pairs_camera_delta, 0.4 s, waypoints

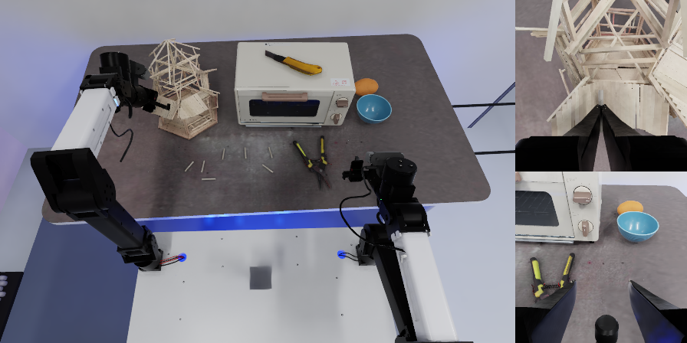R 304 -35 810, -2 -55 83, 100 -2 0, 55. L -311 -211 866, 11 -14 98, 93 36 -5, 3. Camera 847, -1 -47 -88

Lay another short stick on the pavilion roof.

R: position x=+1 y=+0 z=+0 rotation rx=+0.0 ry=+0.2 rz=+0.0 grip=+1 | L: position x=-1 y=-1 z=+1 rotation rx=+0.2 ry=-0.4 rz=-0.5 grip=-3
